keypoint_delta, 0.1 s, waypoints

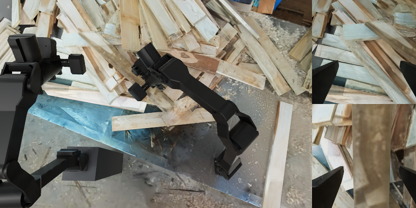R -44 674 314, -41 88 25, 64 8 76, 79. L -318 554 350, 1 67 74, 100 1 -2, 86. Camera 818, 1 95 31, 100 -1 0

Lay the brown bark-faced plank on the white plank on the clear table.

R497506501498500497503501505 L500500500499499501499499500
